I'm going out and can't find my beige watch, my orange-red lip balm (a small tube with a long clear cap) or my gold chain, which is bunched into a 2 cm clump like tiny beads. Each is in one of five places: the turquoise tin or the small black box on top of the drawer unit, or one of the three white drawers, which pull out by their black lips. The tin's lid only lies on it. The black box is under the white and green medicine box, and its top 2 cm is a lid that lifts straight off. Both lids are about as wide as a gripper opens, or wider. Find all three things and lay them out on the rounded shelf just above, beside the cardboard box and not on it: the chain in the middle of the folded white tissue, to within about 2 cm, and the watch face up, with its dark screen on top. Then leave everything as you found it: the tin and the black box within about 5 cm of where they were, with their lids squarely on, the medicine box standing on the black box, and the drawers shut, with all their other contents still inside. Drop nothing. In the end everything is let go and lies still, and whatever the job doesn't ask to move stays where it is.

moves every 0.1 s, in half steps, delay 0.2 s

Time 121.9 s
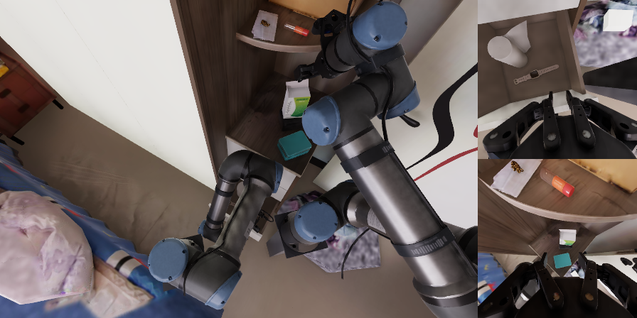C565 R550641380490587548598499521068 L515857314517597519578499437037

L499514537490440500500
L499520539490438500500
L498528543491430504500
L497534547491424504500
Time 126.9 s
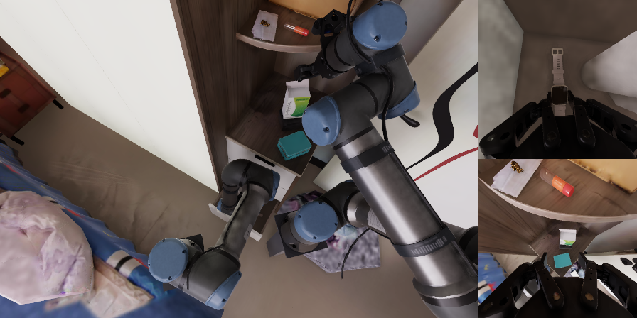C565 R550641380490587548598499521068 L505901344476597509537501593036

L501498504
L503498505
L503498505
L503498505
L503498505
L503498505
L501498502
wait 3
L501476502
L501452502
L505414503505488497490
L510396502508476494490
L515370506510464492490
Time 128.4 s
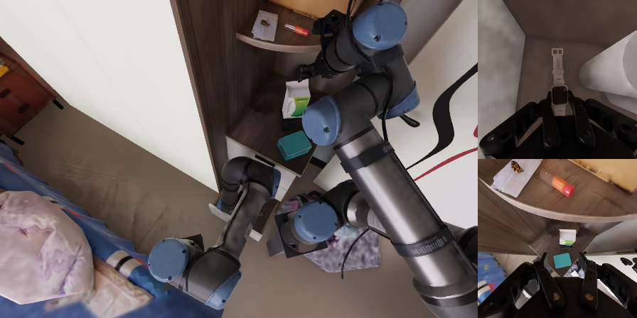C565 R550641380490587548598499521068 L505897345476597509537500593036

L519358509512462493490
L518348512514474495490
L514348512513488497490
L509348514512504501490
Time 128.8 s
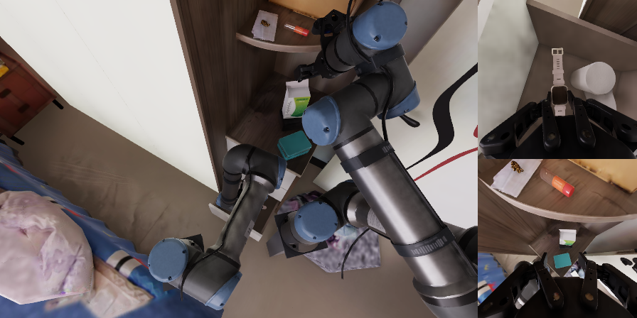C565 R550641380490587548598499521068 L508872346478597511517493598036

L507348514514510503490
L506348516513518505490
L505348514513520507490
L503348515513524507490
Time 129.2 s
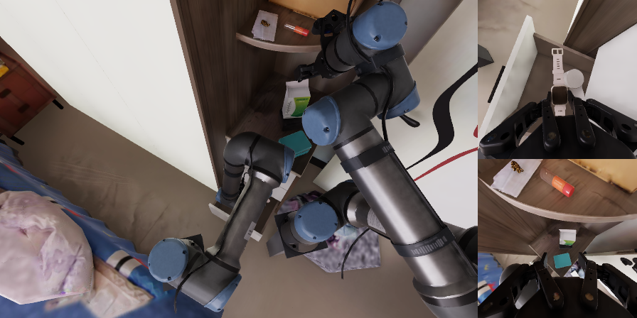C565 R550641380490587548598499521068 L510844348478596519518485597036

L503348513515524508490
L501348513515524506490
L503346511515522506490
L499346512515520506490
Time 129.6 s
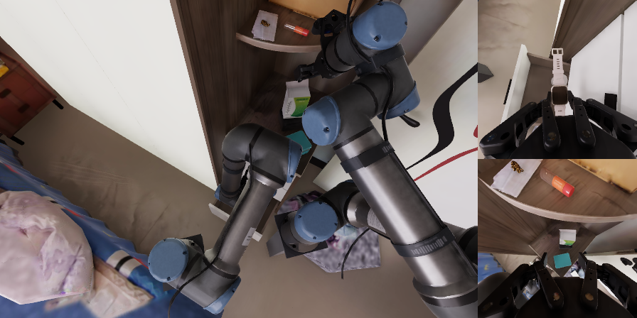C565 R550641380490587548598499521068 L510817351477593530532478592036

L502346511515520506490
L500348510516516504490
L500348508516514502490
L498348510515508499490
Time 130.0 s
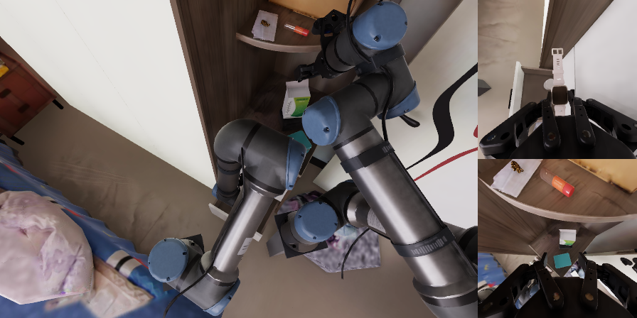C565 R550641380490587548598499521068 L510789353479588542544471585036

L498348510515504499490
L500348510515498495490
L500348510516494494490
L500348510515486489490
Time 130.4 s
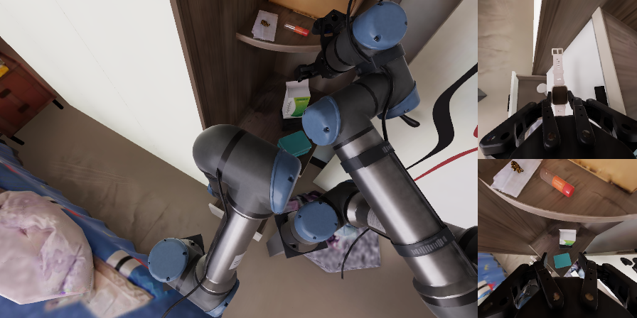C565 R550641380490587548598499521068 L510761355481584551548463579036

L497348512513478487490
L496348516512470482490
L497346520511464480490
L497348522509460480490
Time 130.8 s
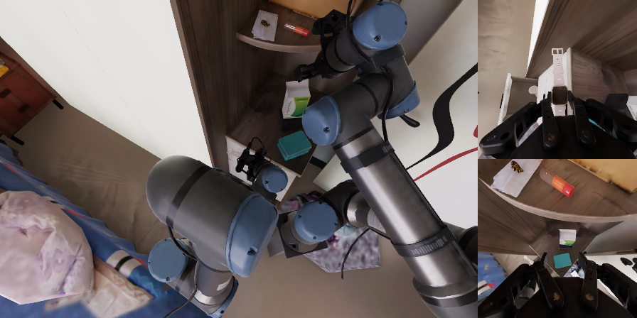C565 R550641380490587548598499521068 L510737356482581556540454579036

L494348523505456479490
L492350525501454480490
L491348529497452479490
L491350529490454481490
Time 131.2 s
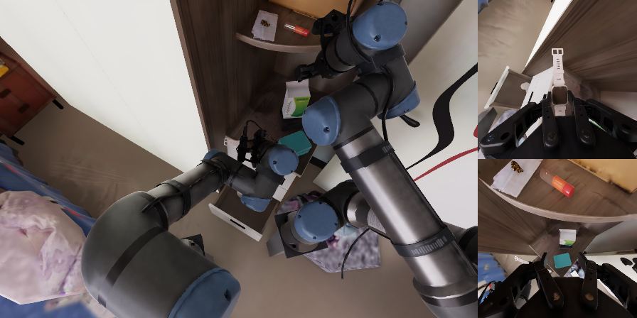C565 R550641380490587548598499521068 L509706360478580555510446583036

L489352528486456482490
L489352528481460485490
L491352531477462486490
L496352532472470489490
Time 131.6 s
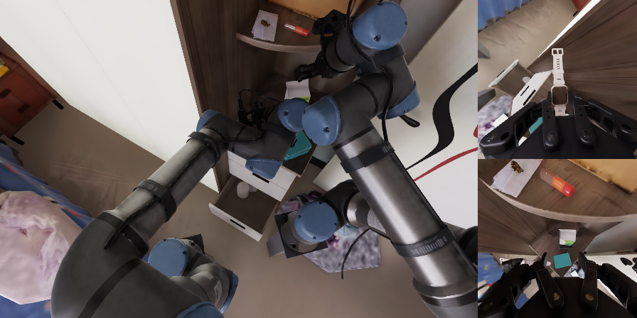C565 R550641380490587548598499521068 L508679365473586542479452585036

L498356533467476492490
L508358535466490498490
L515358539463500501490
L534366545464522506490
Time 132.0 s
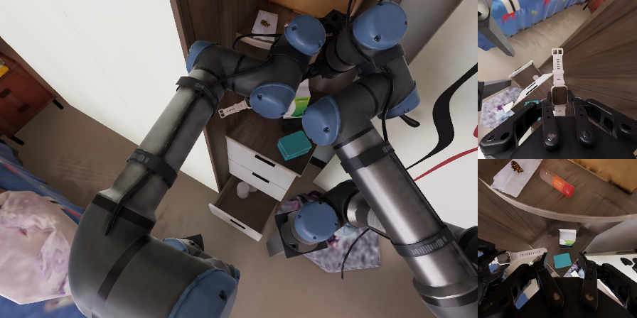C565 R550641380490587548598499521068 L507652371473594521461469587036

L543372552466536506490
L563390564479546501490
L575400574489546493490
L592422586509552488490
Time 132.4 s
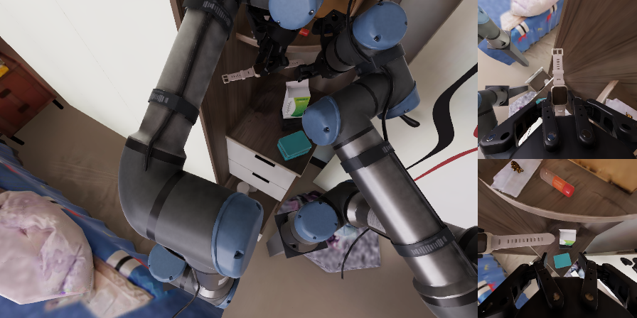C565 R550641380490587548598499521068 L512630378472596505471486595036

L601434594520556486490
L599460602531558489490
L593472609535556492490
L573498614533556498490
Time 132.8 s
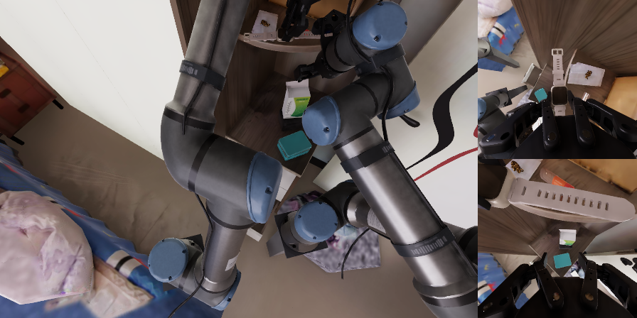C565 R550641380490587548598499521068 L529612395482597518506483598036

L556504616533554500490
L534516599524544502490
L518514578520534503490
L507506539510518502490
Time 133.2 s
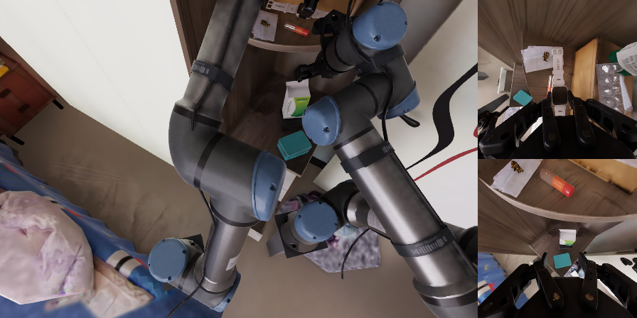C565 R550641380490587548598499521068 L543611415495591542538463585036

L502504517504506501490
hold
hold
hold
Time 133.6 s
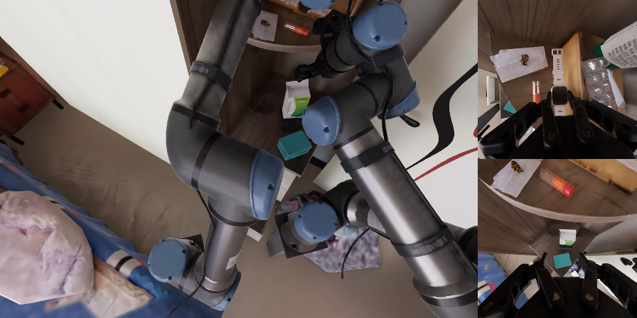C565 R550641380490587548598499521068 L544612422499588548547458578036

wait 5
L501518504
L504534507
L504538507
L503524503
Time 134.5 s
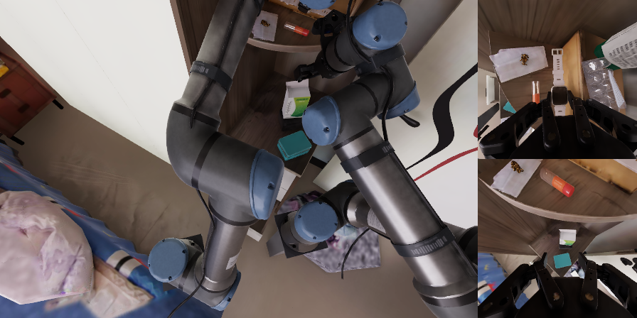C565 R550641380490587548598499521068 L544614423499588548547458578036

L502518500
L500516498
L500514498
L500512498
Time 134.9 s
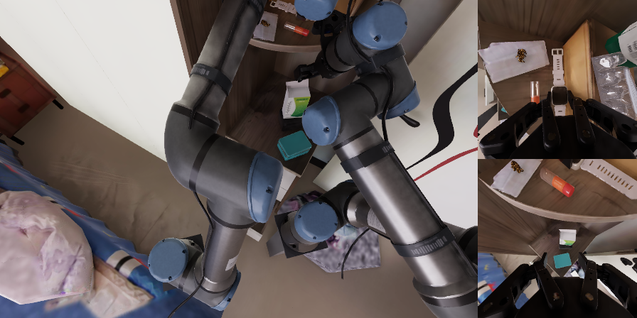C565 R550641380490587548598499521068 L545620424499588548546458578036

L500506498502502500514
L500500498502502500508
L500496498500502500508
L500496498500500500505
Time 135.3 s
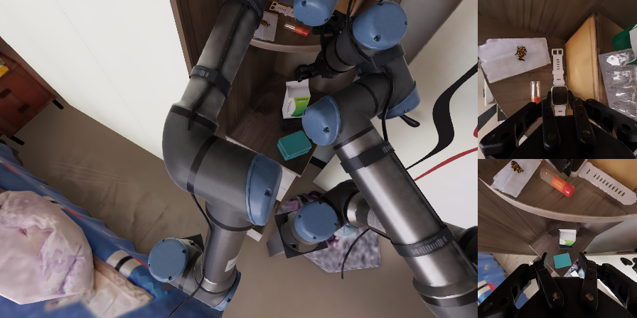C565 R550641380490587548598499521068 L545623424499588548547458578038

hold
hold
hold
hold
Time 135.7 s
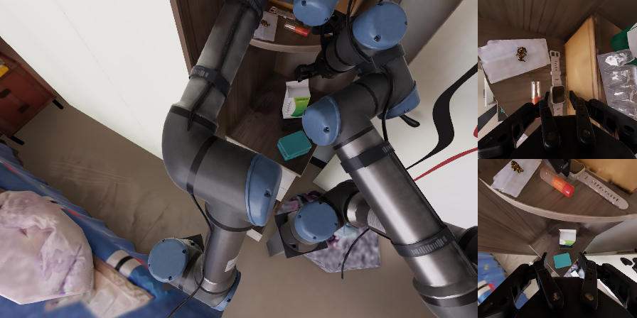C565 R550641380490587548598499521068 L545622424499588548547458578045

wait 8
L501478494
L501456488
L495442476500502500485
L490452473498502501485
L470480454497506505485
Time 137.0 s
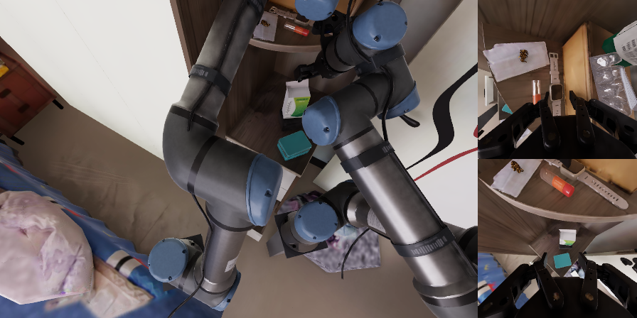C565 R550641380490587548598499521068 L545617422499587548547458577045

L450496441496510507500
L424530416493516511500
L414532403493518513500
L411552392493520513500
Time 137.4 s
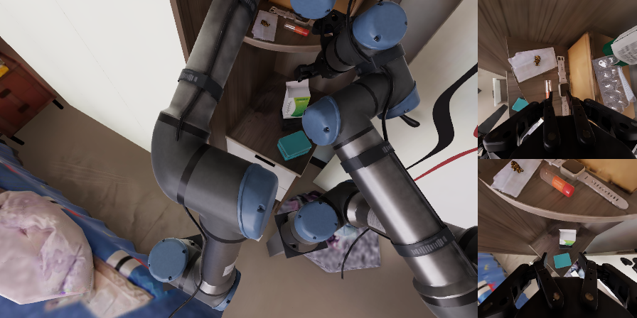C565 R550641380490587548598499521068 L539614413498589546552461576030

L419560394495520511500
L433584402493522511500
L448594409491522510500
L463616423489522512500
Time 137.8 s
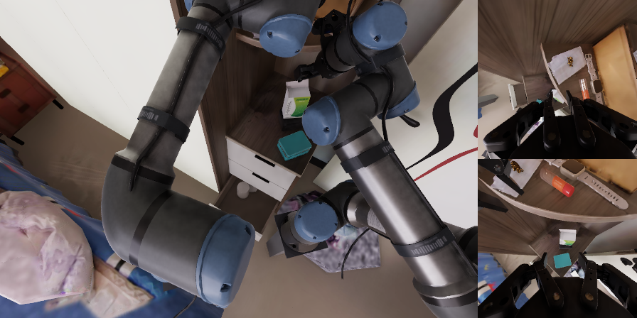C565 R550641380490587548598499521068 L524623394497590543564468570030

L470624429489522512500
L480636438488522514500
L484636439489524512500
L491640444489524512500
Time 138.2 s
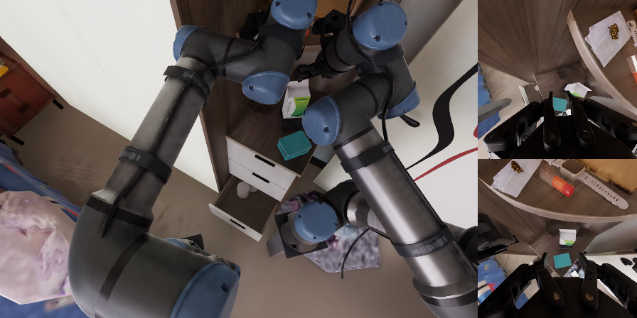C565 R550641380490587548598499521068 L517641381496592539574477564030

L493640445489524512500
L496642448488524514500
L496642448488526514500
L496642448489526512500
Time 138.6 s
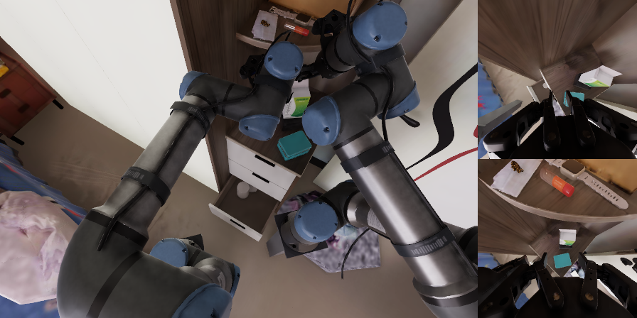C565 R550641380490587548598499521068 L515666371494594533584487553030

L498644448489526512500
L498644448489526510500
L500644451489526510500
L498644448490526508500
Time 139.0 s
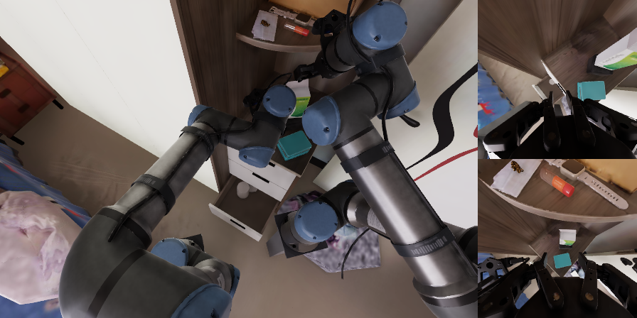C565 R550641380490587548598499521068 L514692361492596528592496540030

L498646448489526510500
L499646446490528508500
L498644448490528508500
L499644446488528505500
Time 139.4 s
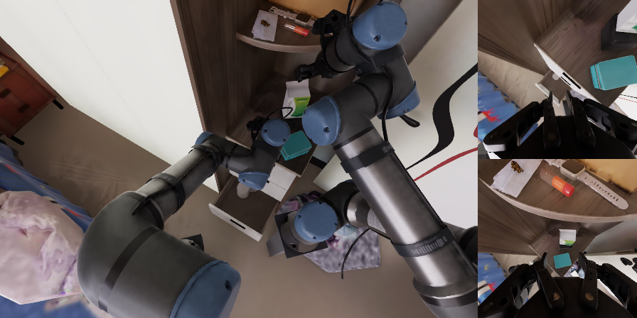C565 R550641380490587548598499521068 L514721351490597523597505522030

L499644446488526507500
L499644446488526505500
L497644446488528505500
L497644446487528503500
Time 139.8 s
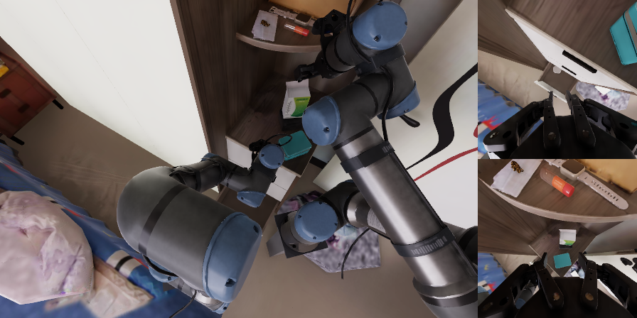C565 R550641380490587548598499521068 L514747341490598518599510505030

L497644444487528503500
L498642442489528502500
L496644441489528502500
L496644441489528502500
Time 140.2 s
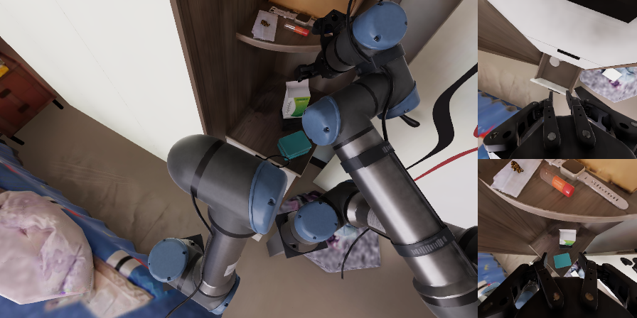C565 R550641380490587548598499521068 L513772332490599513598511487030

L494644441489528502500
L496642441490528498500
L496642441491528496500
L496642441493528496500
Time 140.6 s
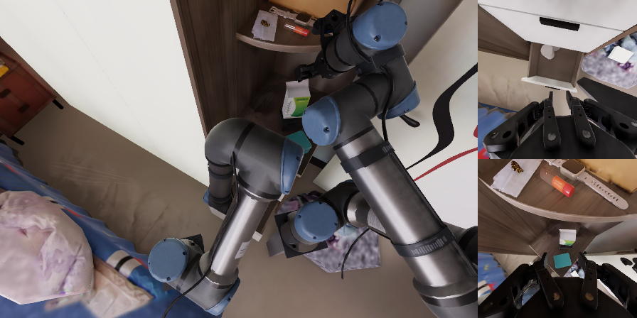C565 R550641380490587548598499521068 L513798321492599509594510469030

L493642443495528495500
L494642441498528493500
L492642440498526491500
L492640440500526492500
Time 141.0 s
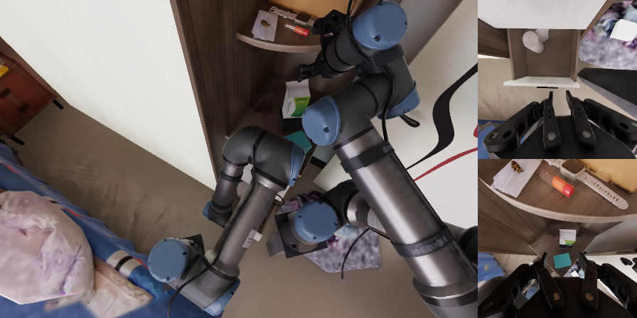C565 R550641380490587548598499521068 L512823311496600506588506452030

L492640440500526490500
L495624452502522492500
L497610462502518492500
L501582486501510496500
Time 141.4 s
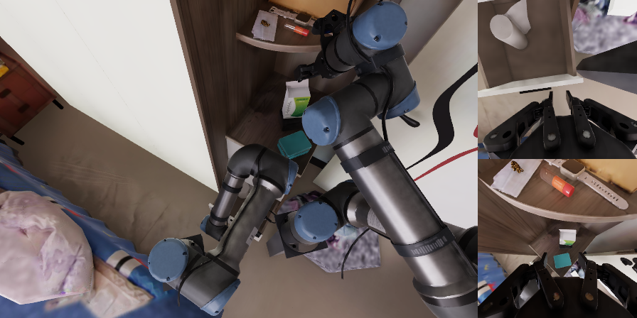C565 R550641380490587548598499521068 L511848301503600506579501439030

L504566499
L510534517
L513518522502500499500
L527504543510500492500
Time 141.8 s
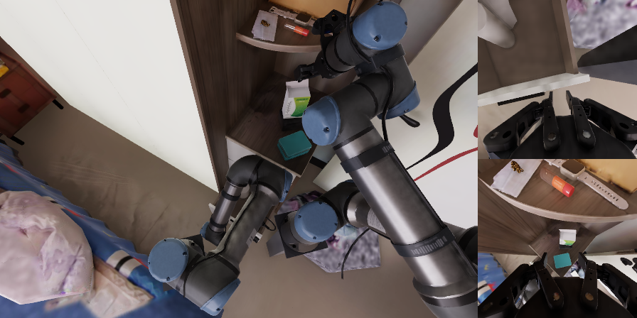C565 R550641380490587548598499521068 L511862299506600507575500434030

L538502565518500484500
L551502586526500477500
L558504594529500474500
L563504604531500473500
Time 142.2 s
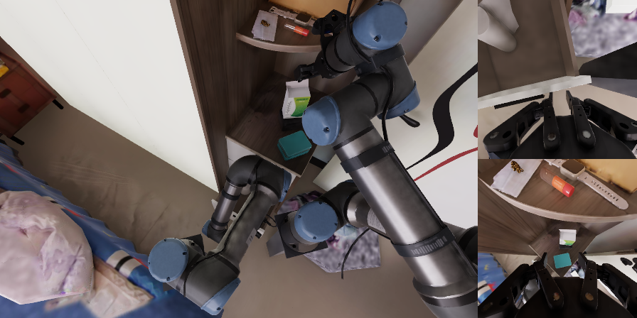C565 R550641380490587548598499521068 L516863307512598514575500434030

L564504602529500472500
L562504603529500474500
L563502604531500475500
L561502599531500473500
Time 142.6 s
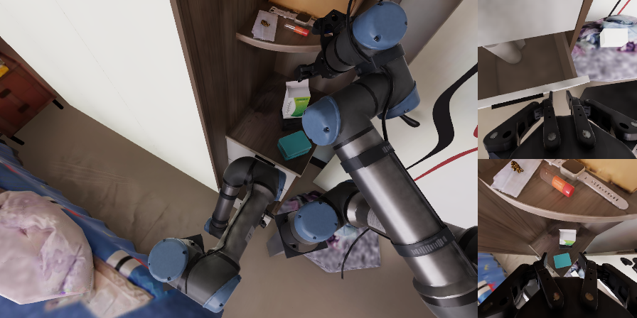C565 R550641380490587548598499521068 L528864325528590532575500434030

L560502595532500471500
L544504574526500477500
L534504555518500484500
L519504533508500492500
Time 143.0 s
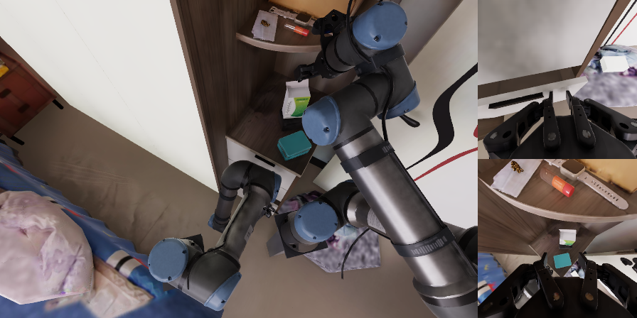C565 R550641380490587548598499521068 L539864343543576548575500434030

L515502524
L507502514
L506502510
L502500507
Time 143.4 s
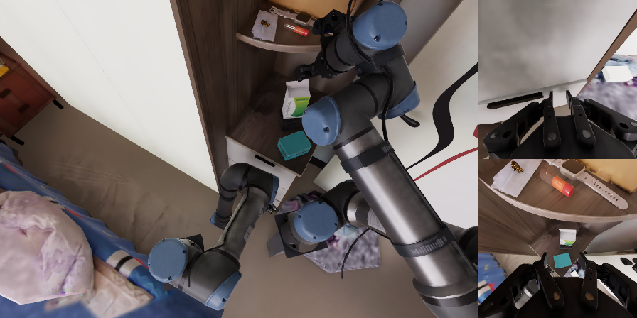C565 R550641380490587548598499521068 L543864350547571553575500434030

hold
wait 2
L488500481
L474498461
L456490428
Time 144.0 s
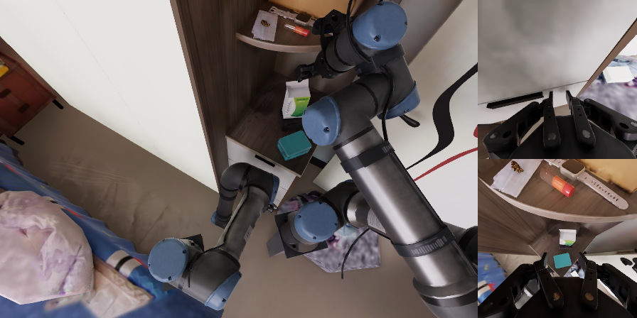C565 R550641380490587548598499521068 L543864350547571553575500434030

L446486409
L449484414
L459488431
L478494462
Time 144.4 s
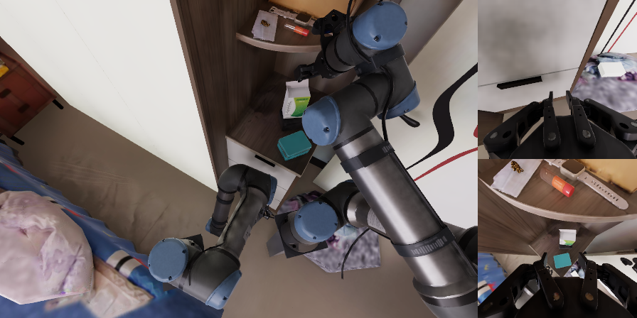C565 R550641380490587548598499521068 L536862339547571553575500434030

L488500481
L497502495
L497502495
L499502496
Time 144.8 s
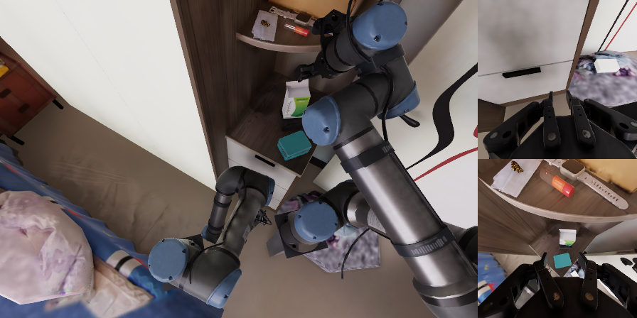C565 R550641380490587548598499521068 L532860333547571553575500434030

L499504496
L499504496
L499504496
L499502496
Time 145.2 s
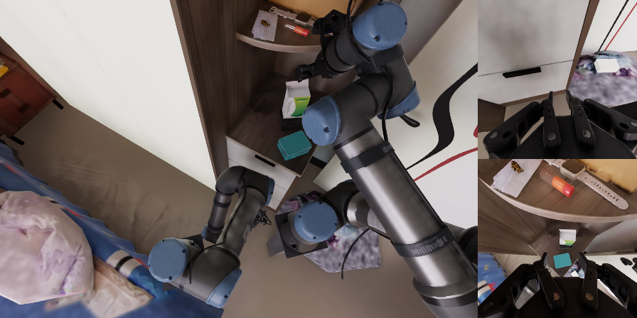C565 R550641380490587548598499521068 L532860332547571553575500434030

L499502496
hold
hold
hold
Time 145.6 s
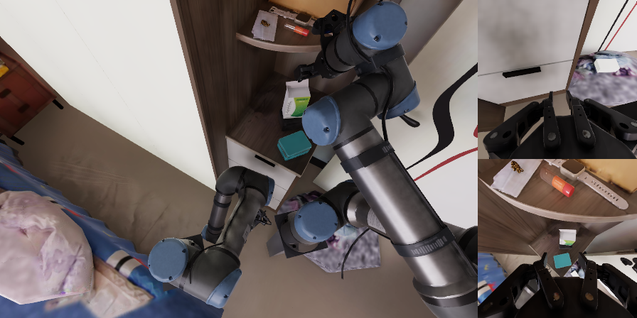C565 R550641380490587548598499521068 L532860332547571553575500434030

hold
hold
hold
hold
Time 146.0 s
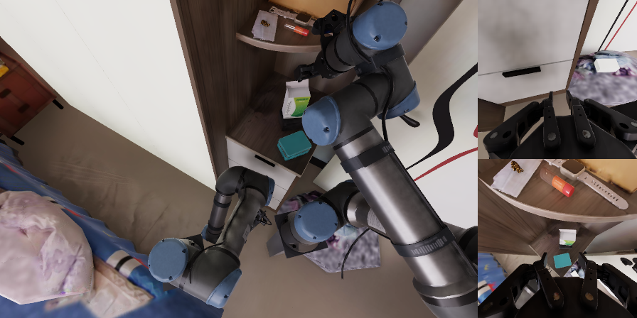C565 R550641380490587548598499521068 L532860332547571553575500434030

done
